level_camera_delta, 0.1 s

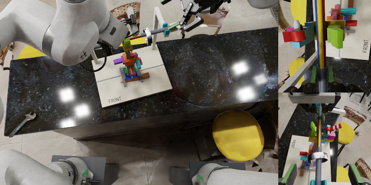R 78 519 438, -81 58 -9, -26 -22 94, 83. L -123 600 388, -1 96 27, 27 26 -93, 15. Camera 917, -1 95 32, 100 1 0

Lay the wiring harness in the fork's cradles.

R500500500500500500499 L500505500499501500485
